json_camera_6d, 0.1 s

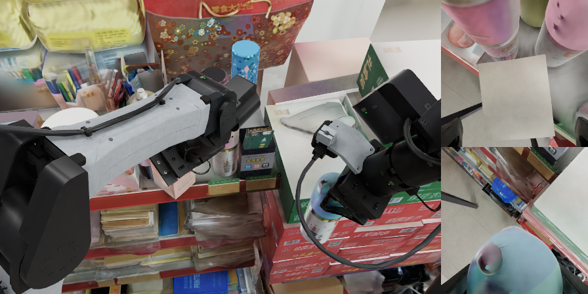R 185 72 544, -32 35 88, 62 -62 48, 59. L -82 22 671, -38 25 89, 73 -51 45, 85. Camera 670, 0 -61 -79
{"right": {"position": [0.185, 0.072, 0.544], "rotation": [-0.713, -0.701, 0.018, 0.621, -0.620, 0.479], "gripper": 0.059}, "left": {"position": [-0.082, 0.022, 0.671], "rotation": [-0.566, -0.825, -0.004, 0.734, -0.506, 0.452], "gripper": 0.085}}

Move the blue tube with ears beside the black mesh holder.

{"right": {"position": [0.185, 0.072, 0.544], "rotation": [-0.713, -0.701, 0.018, 0.621, -0.620, 0.479], "gripper": 0.048}, "left": {"position": [-0.073, -0.002, 0.627], "rotation": [-0.376, -0.921, 0.101, 0.897, -0.334, 0.291], "gripper": 0.085}}
